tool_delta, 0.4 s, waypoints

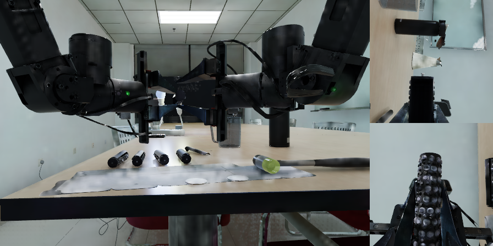R -2 -45 454, -88 -1 48, -1 100 -1, 42. L -20 -41 495, 74 0 67, -1 -100 2, 20. Camera 97, 0 2 100, 100 1 0

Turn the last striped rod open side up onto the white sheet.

R514504455492498490501 L494495501509500506480
